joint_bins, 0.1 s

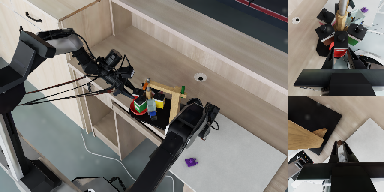R joints 4 156 -98 -12 27 -32, 557 -215 40, 49 51 -71, 71 -70 -1, 14. L joints -25 142 -79 -23 -30 31, 457 30 130, 32 -73 -60, -92 -40 0, 34. Camera -151 -547 1073, 50 43 -75, 65 -76 0

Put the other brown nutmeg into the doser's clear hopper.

124 114 153 118 135 123 18 128 128 128 128 128 128 0
